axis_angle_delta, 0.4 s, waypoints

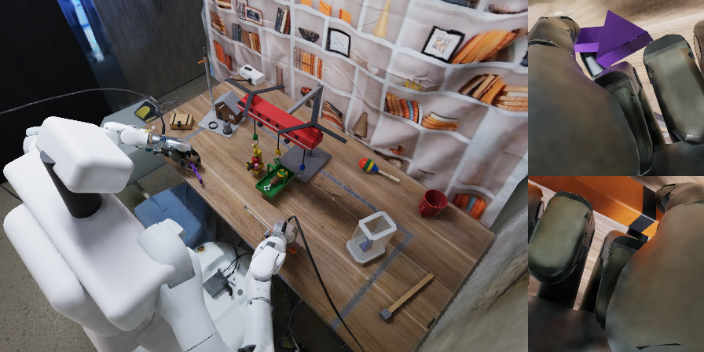R 381 -169 38, 0 17 -98, -100 0 0, 13, tips -39 -150 239, -39 -172 240, -18 -139 143, 9 -133 147, 29 -139 138. L 352 303 47, -9 -64 -77, 99 -14 0, 8, tips -9 166 228, -12 181 228, 1 151 133, 23 148 131, 42 154 122. Camera -56 -562 1185, 42 43 -80, 72 -70 0

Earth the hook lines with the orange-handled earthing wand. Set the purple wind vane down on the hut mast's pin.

right position: 0.1 0.1 0.1; rotation: 0.15 -0.98 0.12 0.2; gripper: 0.0; index: 0.0 0.0 0.0
left position: 9.9 5.2 10.0; rotation: -0.50 -0.54 0.67 4.6; gripper: 0.0; thumb: 0.0 0.0 0.0; index: 0.0 0.0 0.0
